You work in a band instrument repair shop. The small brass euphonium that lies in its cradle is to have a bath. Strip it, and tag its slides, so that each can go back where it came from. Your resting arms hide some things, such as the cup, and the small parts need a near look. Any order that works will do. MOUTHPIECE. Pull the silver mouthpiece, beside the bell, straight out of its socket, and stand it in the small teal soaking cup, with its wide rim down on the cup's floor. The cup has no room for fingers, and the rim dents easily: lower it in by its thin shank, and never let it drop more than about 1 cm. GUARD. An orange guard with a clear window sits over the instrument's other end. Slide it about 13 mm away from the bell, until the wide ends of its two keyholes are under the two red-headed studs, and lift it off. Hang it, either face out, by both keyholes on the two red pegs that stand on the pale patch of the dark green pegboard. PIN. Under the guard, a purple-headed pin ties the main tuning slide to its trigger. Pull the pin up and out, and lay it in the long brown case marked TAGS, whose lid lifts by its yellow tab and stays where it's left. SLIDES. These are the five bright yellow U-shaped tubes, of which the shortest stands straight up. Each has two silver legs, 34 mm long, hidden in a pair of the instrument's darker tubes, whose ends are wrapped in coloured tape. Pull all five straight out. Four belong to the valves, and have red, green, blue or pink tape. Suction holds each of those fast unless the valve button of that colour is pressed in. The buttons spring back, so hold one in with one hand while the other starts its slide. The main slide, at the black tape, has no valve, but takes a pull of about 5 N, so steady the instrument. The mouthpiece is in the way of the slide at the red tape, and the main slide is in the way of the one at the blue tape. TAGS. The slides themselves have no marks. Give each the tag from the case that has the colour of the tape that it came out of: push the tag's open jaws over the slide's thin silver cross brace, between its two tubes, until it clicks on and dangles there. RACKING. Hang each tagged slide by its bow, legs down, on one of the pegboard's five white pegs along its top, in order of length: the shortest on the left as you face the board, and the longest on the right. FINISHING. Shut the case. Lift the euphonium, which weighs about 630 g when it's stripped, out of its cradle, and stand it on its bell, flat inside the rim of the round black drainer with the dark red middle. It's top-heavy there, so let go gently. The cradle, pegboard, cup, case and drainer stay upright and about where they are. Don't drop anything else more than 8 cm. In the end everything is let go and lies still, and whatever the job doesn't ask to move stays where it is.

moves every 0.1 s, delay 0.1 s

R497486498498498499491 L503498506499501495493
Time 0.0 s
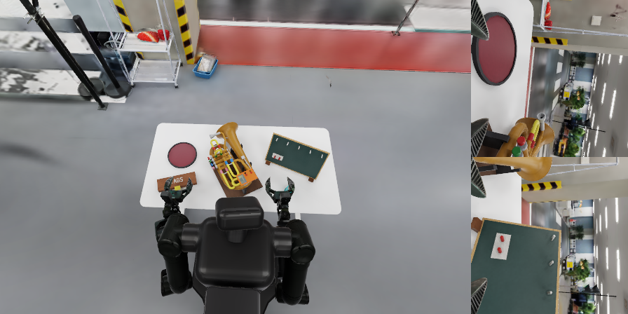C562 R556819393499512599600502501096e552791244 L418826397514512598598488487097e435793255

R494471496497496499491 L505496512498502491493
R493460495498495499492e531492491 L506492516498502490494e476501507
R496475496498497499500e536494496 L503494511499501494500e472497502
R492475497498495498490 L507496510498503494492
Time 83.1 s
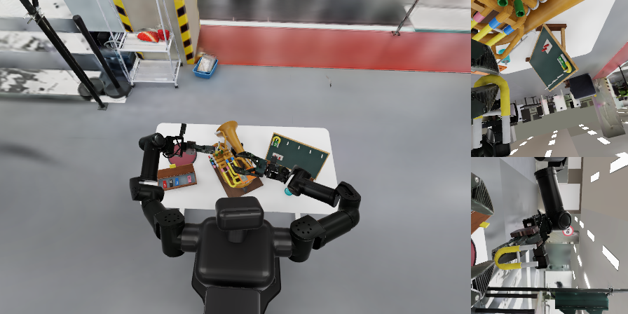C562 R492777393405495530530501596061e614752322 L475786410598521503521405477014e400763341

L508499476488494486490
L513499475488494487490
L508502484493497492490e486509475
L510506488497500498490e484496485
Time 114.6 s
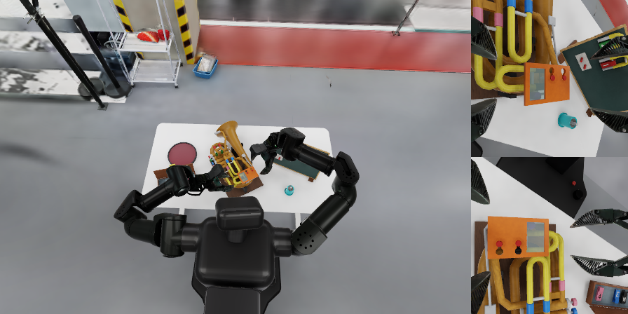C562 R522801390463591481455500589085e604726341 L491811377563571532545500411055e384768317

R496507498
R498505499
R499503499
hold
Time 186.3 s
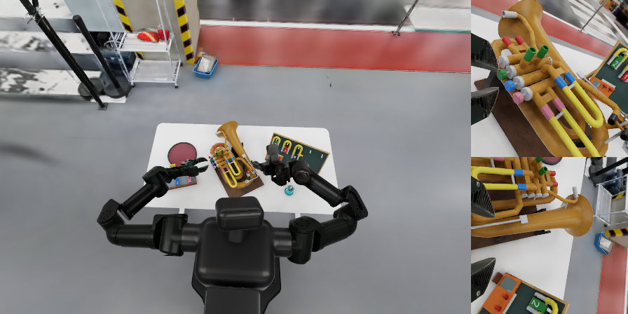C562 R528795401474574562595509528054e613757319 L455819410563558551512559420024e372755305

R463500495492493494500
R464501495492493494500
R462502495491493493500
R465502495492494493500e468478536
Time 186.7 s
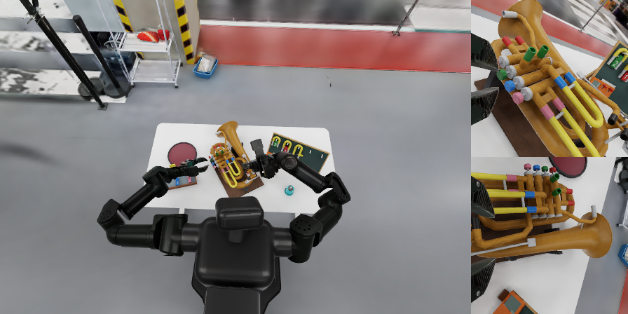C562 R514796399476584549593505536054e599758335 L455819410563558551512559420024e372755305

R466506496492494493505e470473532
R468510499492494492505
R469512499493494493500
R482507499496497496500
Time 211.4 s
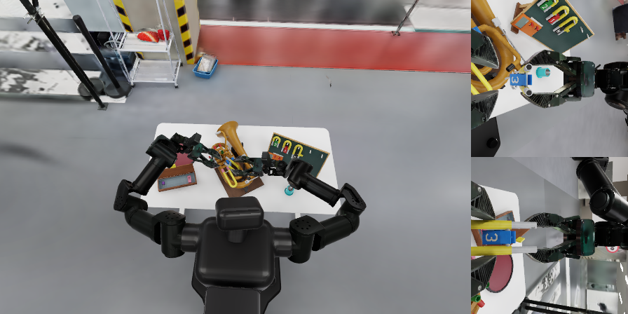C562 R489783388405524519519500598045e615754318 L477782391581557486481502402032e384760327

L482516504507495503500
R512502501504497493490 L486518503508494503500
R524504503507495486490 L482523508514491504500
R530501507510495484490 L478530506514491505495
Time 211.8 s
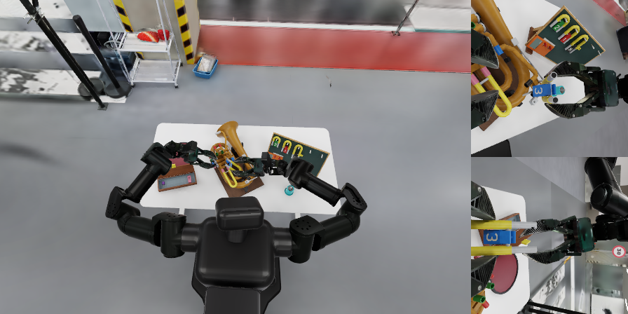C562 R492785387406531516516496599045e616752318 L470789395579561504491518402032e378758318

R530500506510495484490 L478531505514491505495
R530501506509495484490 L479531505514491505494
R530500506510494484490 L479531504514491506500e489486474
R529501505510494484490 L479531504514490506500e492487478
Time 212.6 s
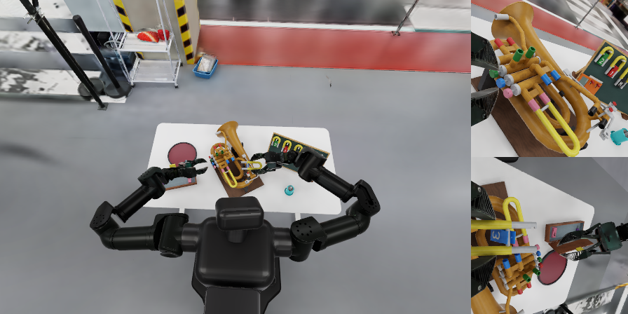C562 R516788390427567514492470595045e621740316 L456812403565558549510558419026e370751300

R522502503507496488490 L503517505
R527502504509495485490 L501504502
R530502504509494484490
R529502504509494484490e503498495
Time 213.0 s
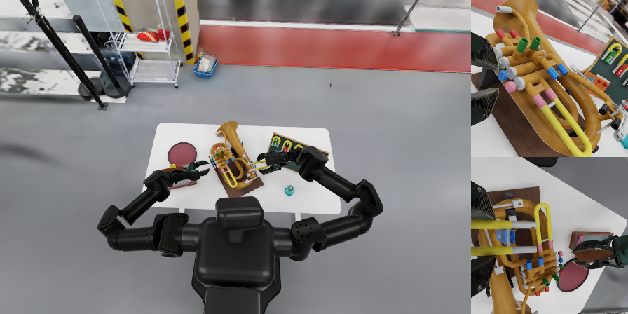C562 R526790390441579517478464591045e622737315 L458818404564557551511559420026e373759299

R529503504509495484490e503499494
R528502503509495485490
R529503503509494485490
R529503503509494484490
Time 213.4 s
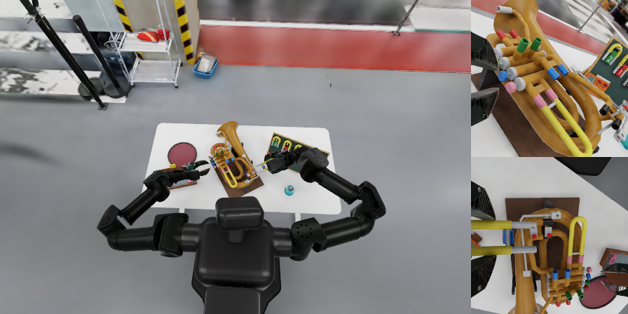C562 R539792392459588523461460583045e623736313 L458819405564557552511559420026e373759299

R529503503508494484490
R529503503508494485490
R530503503509495484490
R530503502509495484490
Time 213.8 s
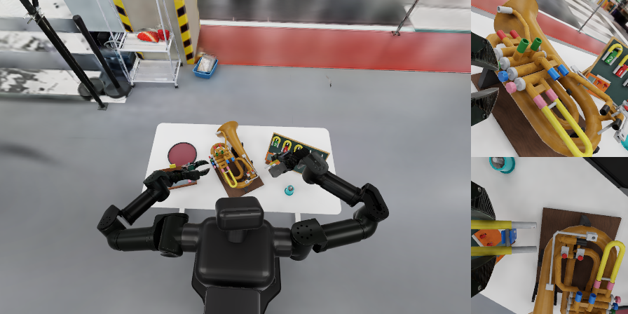C562 R551793393479592532445462574045e624734310 L458819405564557552511559420026e373759299

R528503502508494484490
R530504503508494484490
R529504503509494485490
R530504502508495484490
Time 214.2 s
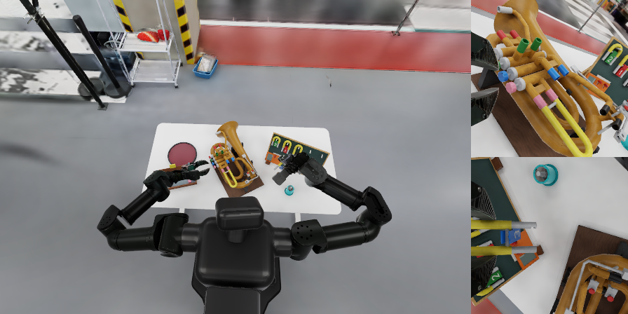C562 R563794395498590543430468564045e626733306 L458819405564557552511559420026e373759299

R530505500507495484490
R529505501508494484490
R530506501508494484490
R529506500508494484490
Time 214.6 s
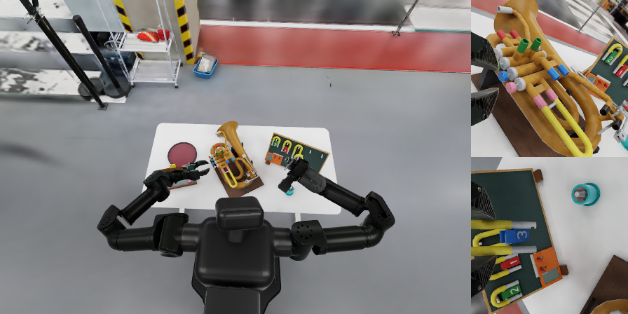C562 R576795396515582555418480554045e627733300 L458819405564557552511559420026e373759299

R530506501508495484490
R529507500507495485490
R526515506505496488490
R524522512504497491490
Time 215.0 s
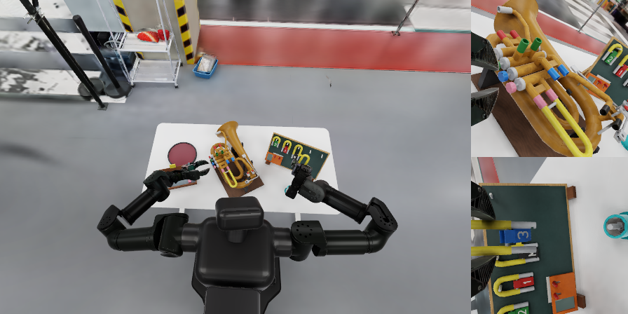C562 R587797397528570566411493545045e628733295 L458819405564557552511559420026e373759299

R521523513503498492490
R514521511501499496490
R508518511
R507514510
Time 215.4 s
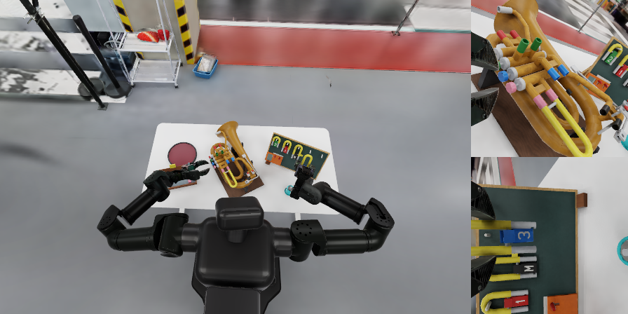C562 R594805402532565569409499542045e628735296 L458819405564557552511559420026e373759299

R505512508
R504510507
R503507506
R503506505
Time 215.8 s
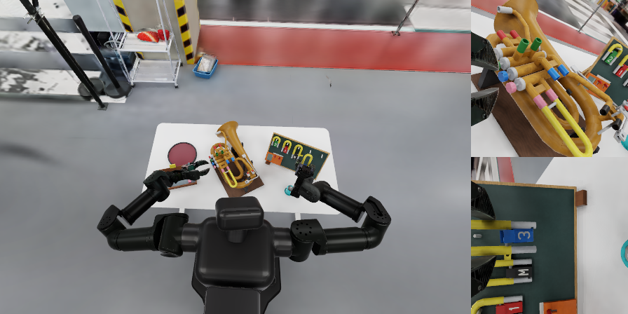C562 R596810406532565569409499542045e627737299 L458819405564557552511559420026e373759299

R503506504
R503506504
R503506505
R502504504
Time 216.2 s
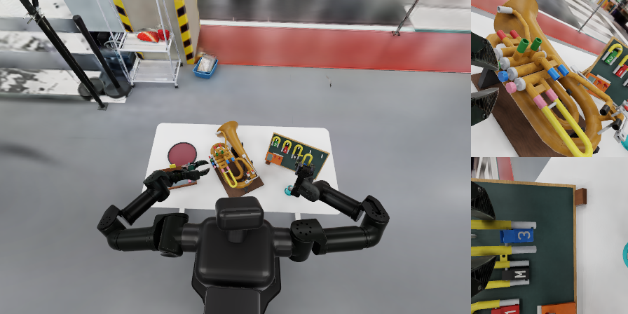C562 R597812407532565569409499542045e627738300 L458819405564557552511559420026e373759299

R502501501
Re500505498
Re500505498
R502499500
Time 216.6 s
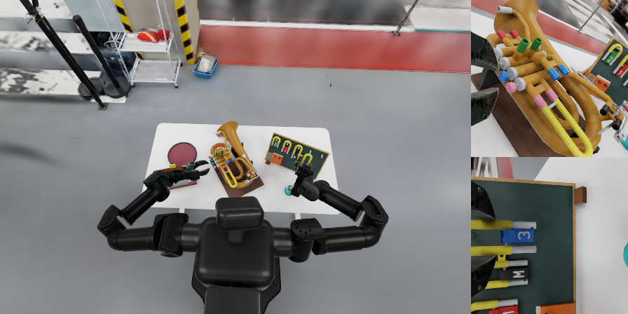C562 R597813408531565569409499542045e626739300 L458819405564557552511559420026e373759299

R502499501
hold
hold
hold
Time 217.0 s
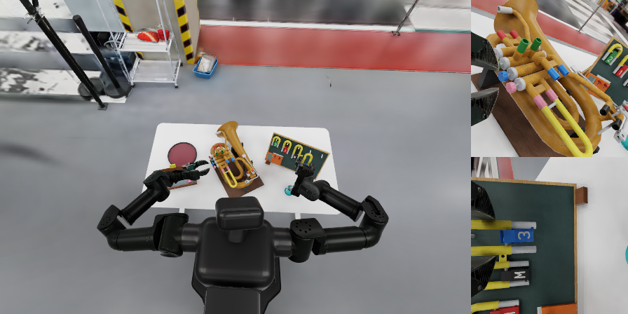C562 R597813408532565569410499543045e626739300 L458819405564557552511559420026e373759299

hold
hold
R504506506496500501490
R507510511494500502490
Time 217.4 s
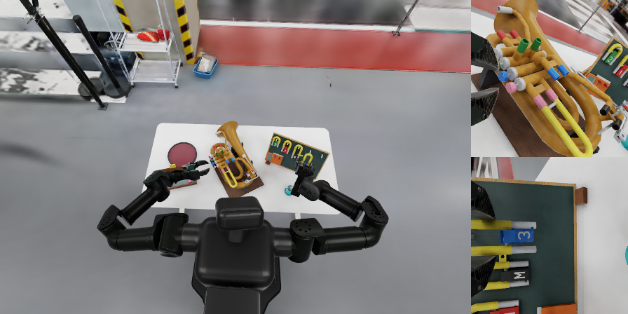C562 R598814408532566568410500543045e626739300 L458819405564557552511559420026e373759299

R508505514496501503490
R505503512
R503502512
R501503509
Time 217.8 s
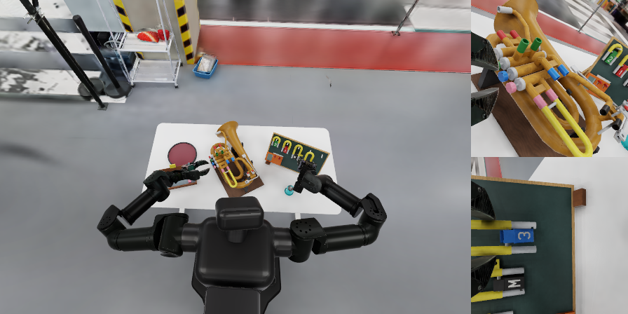C562 R601817412531571564410500543045e625740303 L458819405564557552511559420026e373759299

R502502508
R501500505
R500502504
R499504504
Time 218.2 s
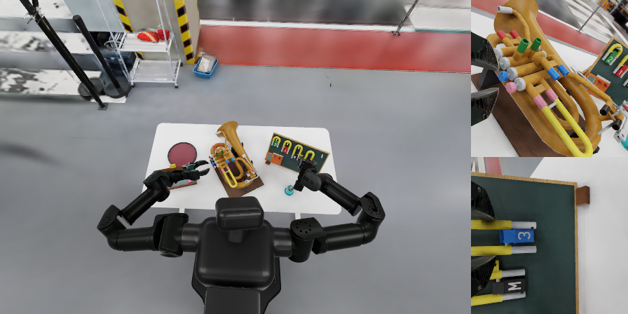C562 R602818414530571564410500544045e625741305 L458819405564557552511559420026e373759299

R500506504
R500505502
R499503500
R498501500
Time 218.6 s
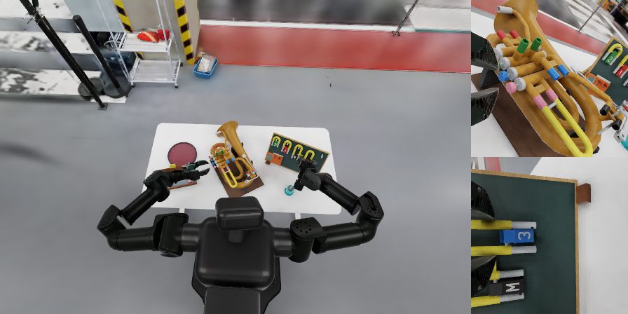C562 R602819416530571564410500543045e624742306 L458819405564557552511559420026e373759299

R498501500
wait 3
R499501500500499500514
R500501500500500500511
R501500499499500500508
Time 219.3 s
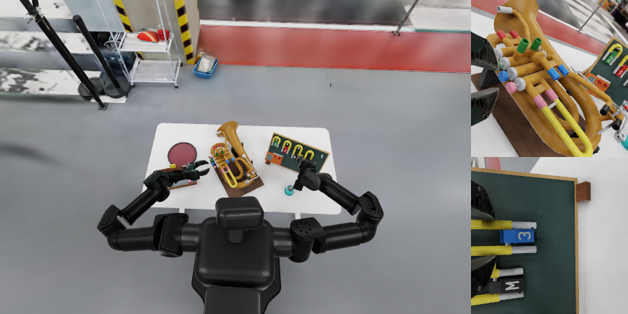C562 R602820416530571564410499543050e624742306 L458819405564557552511559420026e373759299

hold
hold
R501499501
hold
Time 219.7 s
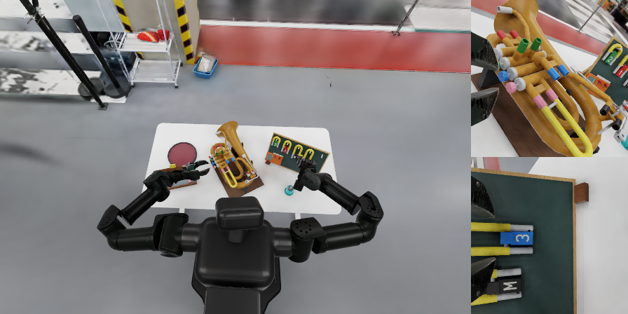C562 R602820415530571564410500543055e625742305 L458819405564557552511559420026e373759299

R494494488
R488489475
R490493481
R492482482
R491467476
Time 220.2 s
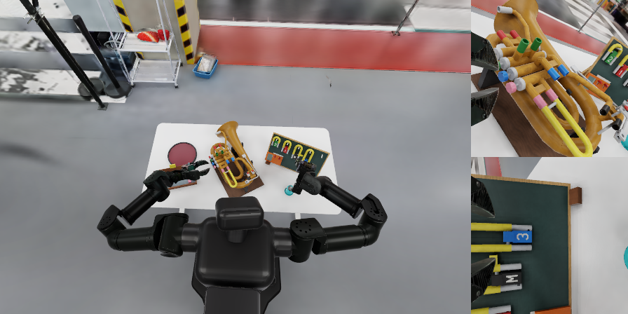C562 R598816409530571564410500543055e626739301 L458819405564557552511559420026e373759299

R488451478
R489446481
R476452489503498506500
R463463494503497512500
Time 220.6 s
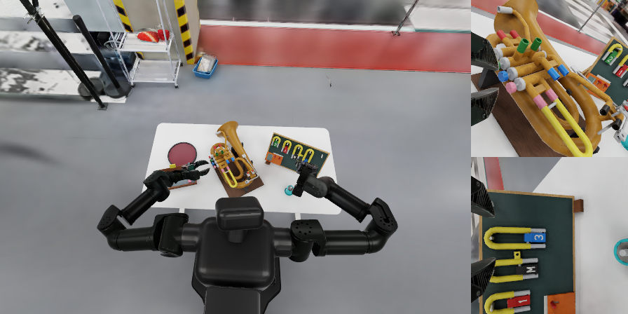C562 R593798400528572563410498543055e628733295 L458819405564557552511559420026e373759299

R460482499502496514500
R463494505503496514500
R469502504501497512500
R467504502500497512500
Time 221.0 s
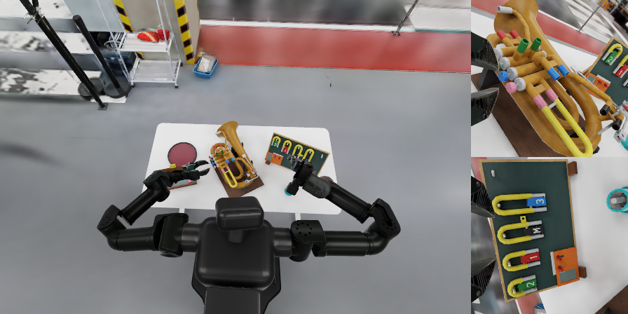C562 R578791401511573568410478538055e628731294 L458819405564557552511559420026e373759299

R464504504501496513500
R467505503501496512500
R467505502501497512500
R464505503501497513500
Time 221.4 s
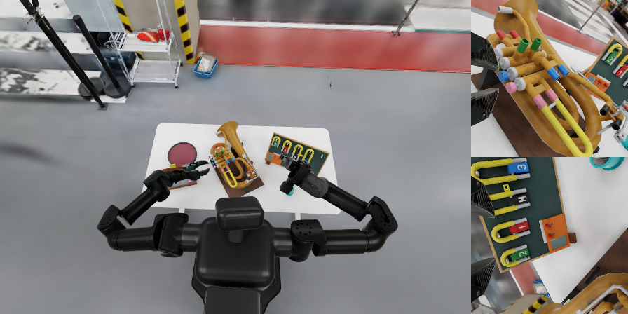C562 R565791404495571570414461533055e628733296 L458819405564557552511559420026e373759299

R466505501500496512500
R467505502500496512500
R466505504501497513500
R468506502500497512500e496516508
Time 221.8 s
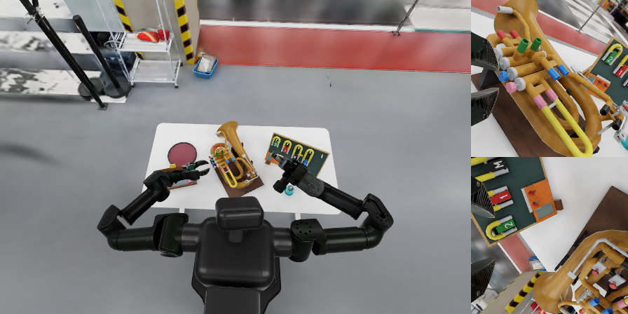C562 R551791406478566572421445527055e627736300 L458819405564557552511559420026e373759299

R483505499493511521500e497516503
R496502500487526531500
R498502498485530533500
R495502496485529533500
